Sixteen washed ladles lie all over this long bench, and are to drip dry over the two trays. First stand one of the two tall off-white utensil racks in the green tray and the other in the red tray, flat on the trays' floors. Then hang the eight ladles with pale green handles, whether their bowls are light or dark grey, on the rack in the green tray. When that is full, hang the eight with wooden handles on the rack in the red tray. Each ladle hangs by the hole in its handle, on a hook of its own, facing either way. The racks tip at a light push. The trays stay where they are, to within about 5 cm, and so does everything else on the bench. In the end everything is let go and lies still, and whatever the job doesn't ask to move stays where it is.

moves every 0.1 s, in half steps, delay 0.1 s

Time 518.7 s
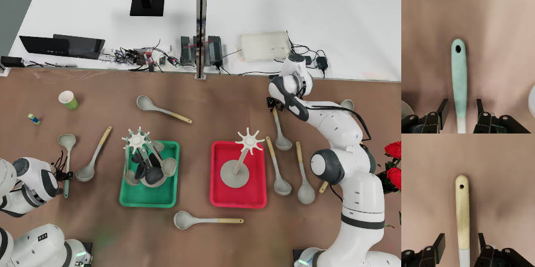C566 R608808422502599486599499511050e627713317 L345818331499599514401501486042e358654276

hold
hold
L501498498498498499460
L501500498498500499460
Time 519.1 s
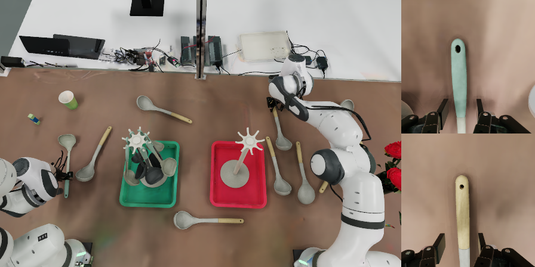C566 R608808422502599486599499511050e627713317 L345818331499599514401501486040e358654276

L503500499498500499462
L503500499498500499471
L501498498498500499481
L501498498498500499483
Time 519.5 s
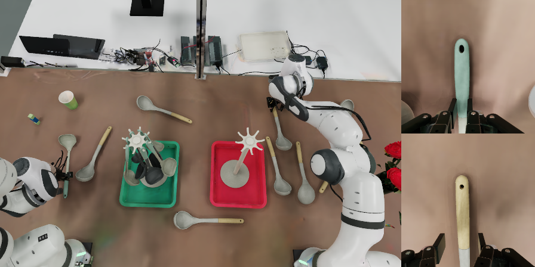C566 R608808422502599486599499511050e627713317 L345818331499599514401501486017e358654276

L501498498500500500483
L501498498500500500483
hold
L503470499500502500490
L504442500500506500490
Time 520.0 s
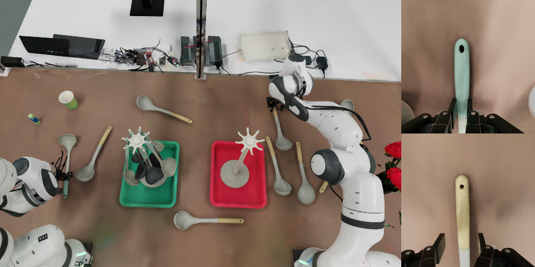C566 R608808422502599486599499511050e627713317 L345818331499599513401501486017e359654275

L509408505497524501490
L511382510496540503490
L513380509493558505490
L515390506489570508490
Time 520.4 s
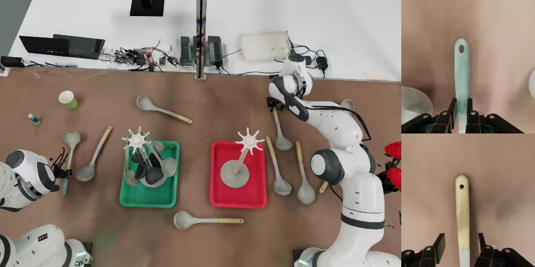C566 R608808422502599486599499511050e627713317 L349809333504600509400504499017e366650264

L516412495485578512490
L516432491481582515490
L514442482476582519490
L514442478474580523490
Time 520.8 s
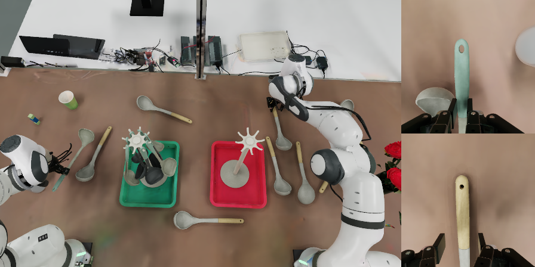C566 R608808422502599486599499511050e627713317 L354795332503600499407503537017e375648249

L511440470472578528490
L510436464473578533490e532508440
L508436459475576539490e535510430
L509438457476576541490
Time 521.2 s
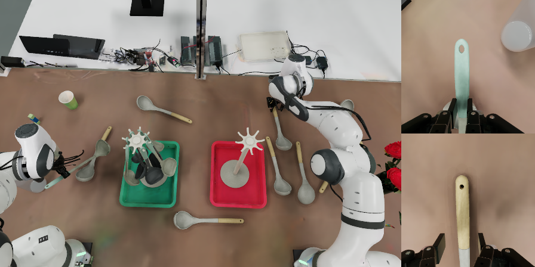C566 R608808422502599486599499511050e627713317 L358788327490598485429504570017e380649242

L512438456480576546490
L514438457484576548490
L520434463490576549490
L525432466494578549490
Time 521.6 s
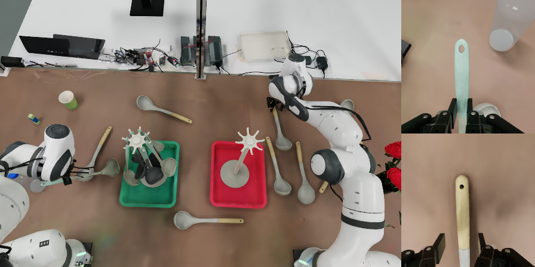C566 R608808422502599486599499511050e627713317 L365780320466592481460504591017e383651231

L531428471502580548490
L537424477505580546490
L547420484512582542490
L556416493513584539490
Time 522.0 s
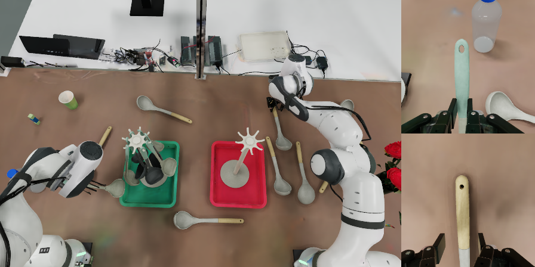C566 R608808422502599486599499511050e627713317 L375770314445583496498504600017e383656214

L569412498517586532490
L580408502517588527490
L595406505518588521490
L605404506517588516490
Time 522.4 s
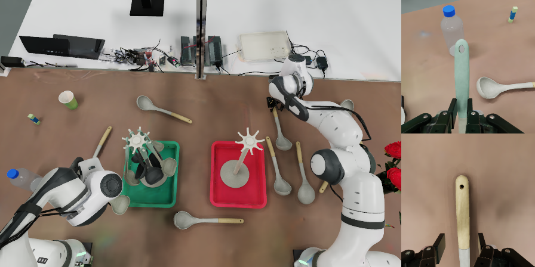C566 R608808422502599486599499511050e627713317 L390759311440576525540502592017e372664198

L614404506515588510490
L622404508514588507490
L632406511512588504490
L639410515511588501490
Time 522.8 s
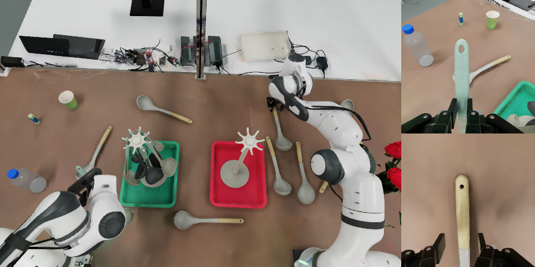C566 R608808422502599486599499511050e627713317 L408746308455573551576501566017e356671190

L640416518511588501490
L640422518510588503490
L630432519510584503490
L623442520511580501490
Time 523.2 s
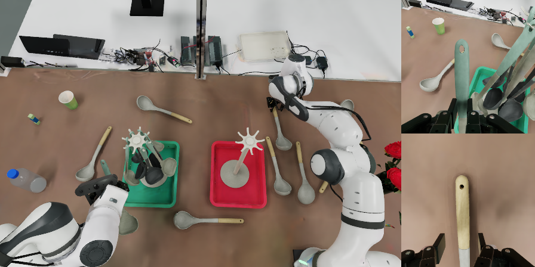C566 R608808422502599486599499511050e627713317 L429734307482572567596499527017e344673191

L599460523511564501490
L579476526511552501490
L556498527508534502490
L540510528506524501490
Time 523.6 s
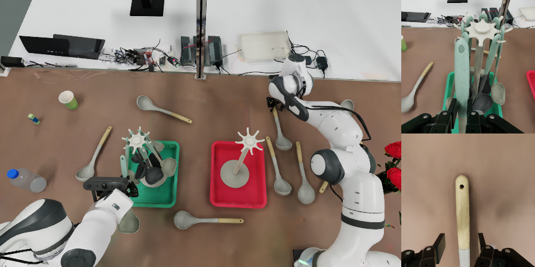C566 R608808422502599486599499511050e627713317 L442726308504570571600498496017e339672195

L528514524506514501490
L522514523506510501490
L517510520506508501490
L515508519506506501490
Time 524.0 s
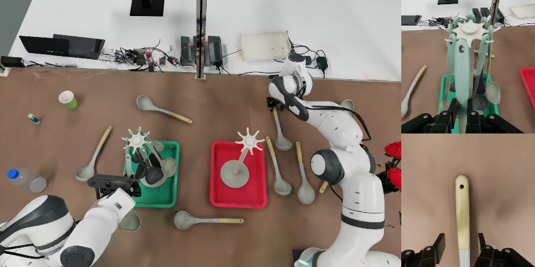C566 R608808422502599486599499511050e627713317 L445727309508570571599499490017e339671197

L513506518504506500490
L513504518505506498490
L513504518505506498490
L514504516507506499490
L510506515504504500490
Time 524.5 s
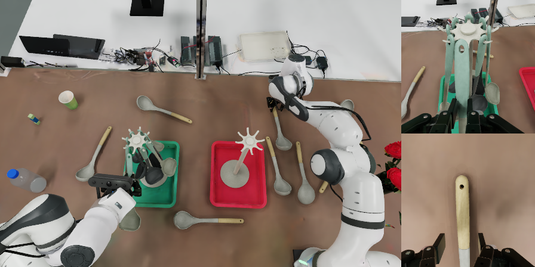C566 R608808422502599486599499511050e627713317 L445727310509569571599499488017e339670197

L508504511
L504502509
L502498505
hold
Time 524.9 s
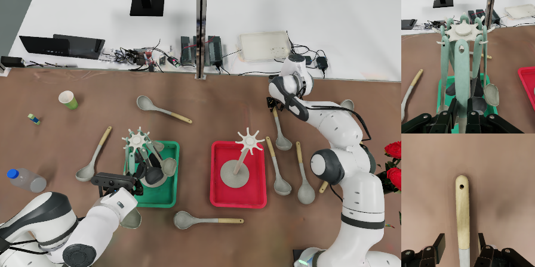C566 R608808422502599486599499511050e627713317 L447728312510569572599500486017e340669198

hold
L501496498
L501496498
L501496498
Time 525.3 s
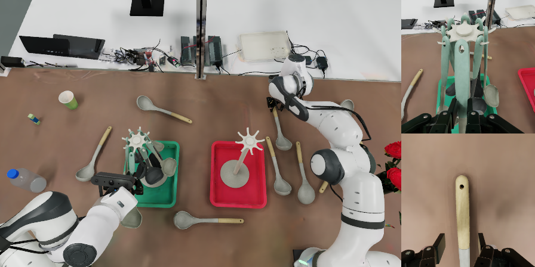C566 R608808422502599486599499511050e627713317 L447728312510569572599499487017e341669198

L501496498
L501496498
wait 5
L497504505
L498508512
L499510515
L501512516
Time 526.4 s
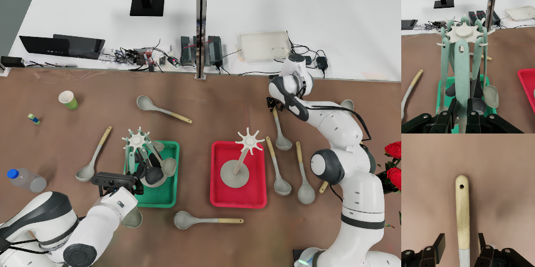C566 R608808422502599486599499511050e627713317 L447728312510568573599499487017e341669198

L503512511
L503512506
L504512505
L504510505
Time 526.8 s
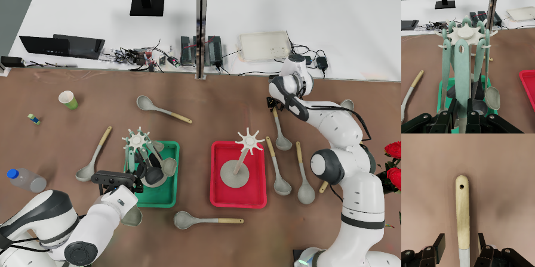C566 R608808422502599486599499511050e627713317 L446728313509568573599500488017e342668198

L504510505
L503510504
L501508503
L499506502
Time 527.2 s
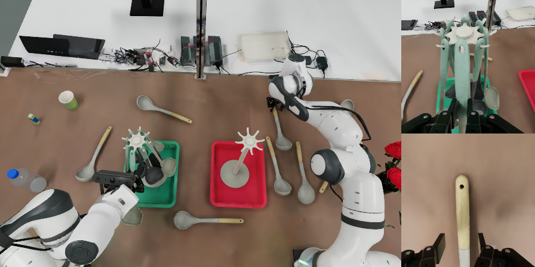C566 R608808422502599486599499511050e627713317 L447729314510568572599500487017e343668199

hold
hold
hold
hold
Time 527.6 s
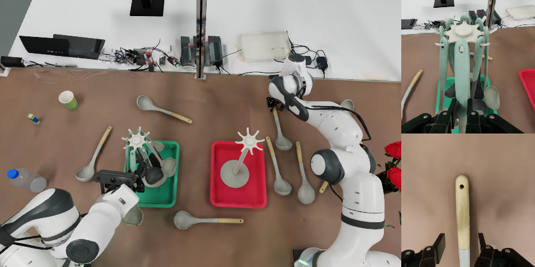C566 R608808422502599486599499511050e627713317 L447730314510568572599499487017e343667199

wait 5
L500510513
L501522528
L502522526
L504518518
L505512507
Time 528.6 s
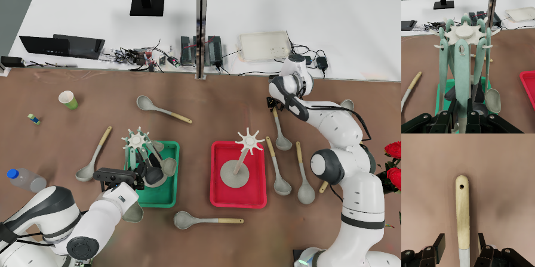C566 R608808422502599486599499511050e627713317 L447731317510567573599499487017e345667199

L505508503
L504506502
L504504502
L504504502
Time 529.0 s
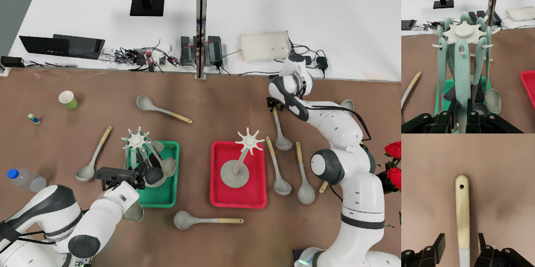C566 R608808422502599486599499511050e627713317 L447732317510568573599499487017e346666199

L504502502
hold
hold
hold
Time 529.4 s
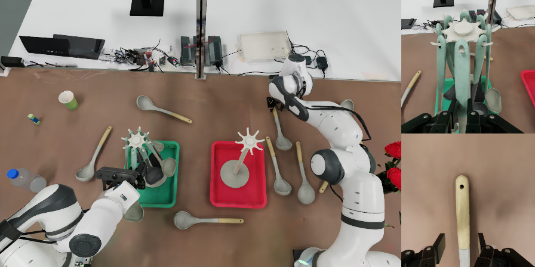C566 R608808422502599486599499511050e627713317 L447733317510568572599499487017e346666200

hold
hold
hold
hold
L500498500500500500519
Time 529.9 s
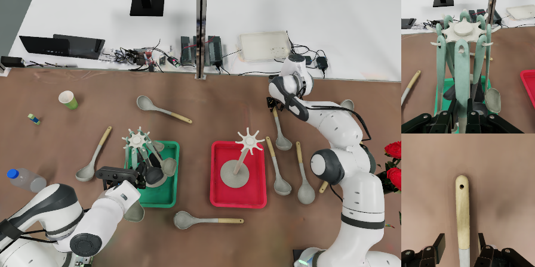C566 R608808422502599486599499511050e627713317 L447733317510568572599499487017e347665200

L500498500500500500519
L500498500500500500519
L498500499500500500510
L496504498
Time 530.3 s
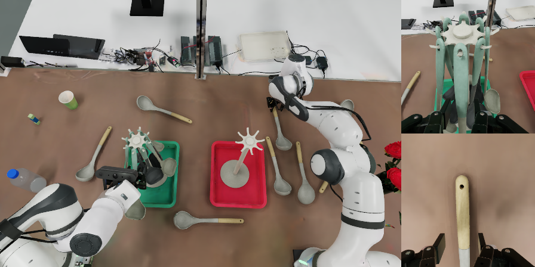C566 R608808422502599486599499511050e627713317 L448732318510568572599499487036e347665200

L496504498
L496504498
L496504498
L496504498
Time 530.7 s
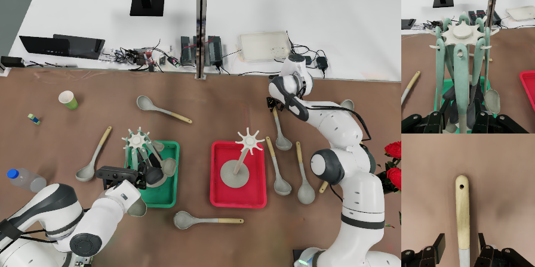C566 R608808422502599486599499511050e627713317 L448732318510568572599499487036e347665200

L496504498
L496504498
L496504498
L496502498
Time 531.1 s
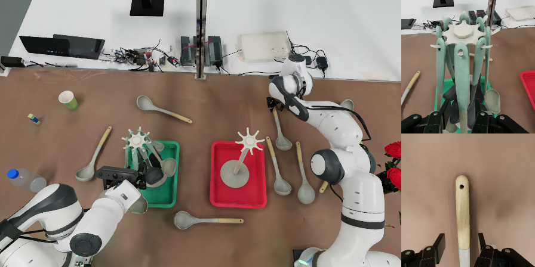C566 R608808422502599486599499511050e627713317 L447732318510568572599499487036e347665200

hold
L501496494
L503492490
L520490483
